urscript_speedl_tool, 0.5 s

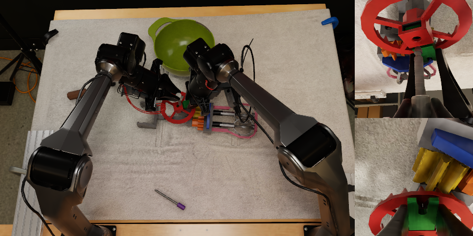R -21 893 404, -34 94 -7, 22 1 -98, 22. L -62 831 398, 70 71 -8, 11 1 99, 14. Camera 968, -6 93 37, 100 7 0

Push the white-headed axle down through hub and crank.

speedl(in_tool([0.000, 0.000, 0.000, 0.00, 0.00, 0.00]), a=5) # right
rq_move(255) # right
speedl(in_tool([0.001, 0.001, 0.001, 0.00, 0.00, 0.00]), a=5) # left
rq_move(255) # left
